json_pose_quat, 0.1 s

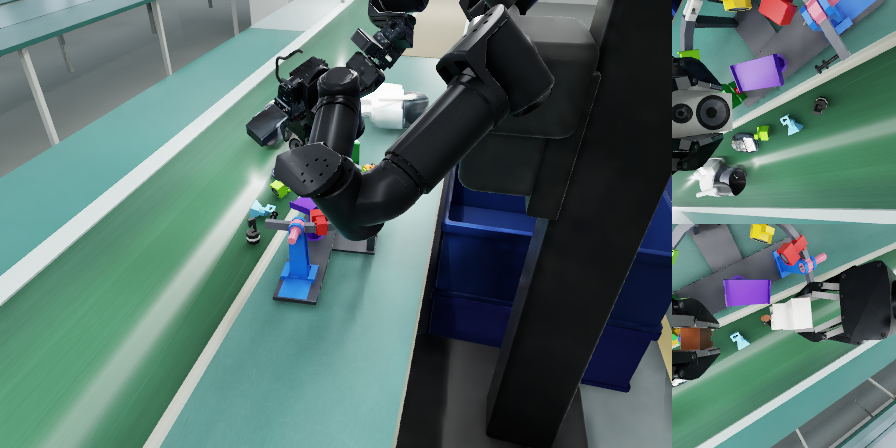R 345 -114 343, 61 30 -73, 77 -44 46, 20. L 402 26 299, 26 -45 -85, 82 -36 44, 44. Camera 52 989 788, 21 -79 -57, -97 -26 0
{"right": {"position": [0.345, -0.114, 0.343], "rotation": [0.052, 0.767, 0.527, 0.361], "gripper": 0.020}, "left": {"position": [0.402, 0.026, 0.299], "rotation": [0.271, 0.824, 0.497, -0.007], "gripper": 0.044}}

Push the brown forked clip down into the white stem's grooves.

{"right": {"position": [0.347, -0.178, 0.317], "rotation": [0.035, 0.796, 0.482, 0.364], "gripper": 0.009}, "left": {"gripper": 0.032}}
